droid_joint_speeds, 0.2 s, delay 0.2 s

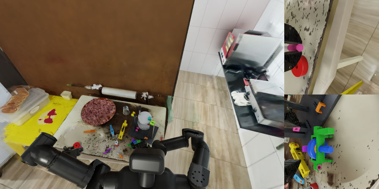R joints -74 -28 101 -130 70 -6 79, 352 68 115, 60 28 -75, -43 90 0, 64. L joints 17 130 -55 -126 -57 26 -4, 290 540 65, 50 12 -86, -22 98 0, 15. Camera -121 26 1207, 68 1 -73, 4 -100 2

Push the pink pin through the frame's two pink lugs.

[-0.15, 0.02, -0.12, 0.21, -0.66, -0.28, -0.06, 0.39, 0.00, 0.00, 0.00, 0.00, 0.00, 0.00, 0.00, 1.00]
